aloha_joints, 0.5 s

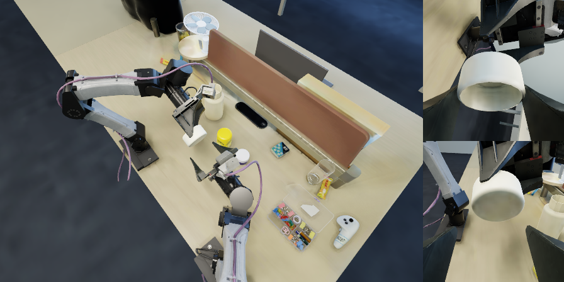R joints 42 60 22 59 -46 11, 142 -11 281, 0 97 24, 100 -2 7, 86. L joints -26 61 56 -28 58 -42, 152 59 295, 2 -96 -29, -32 -28 91, 73. Camera -23 -273 877, 30 41 -86, 79 -61 -1
[-0.460, 1.064, 0.975, -0.488, 1.015, -0.739, 0.84, 0.738, 1.051, 0.377, 1.027, -0.804, 0.185, 0.99]

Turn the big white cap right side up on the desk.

[-0.470, 1.037, 0.975, -0.490, 1.028, -0.750, 0.36, 0.738, 1.051, 0.377, 1.027, -0.804, 0.185, 1.00]
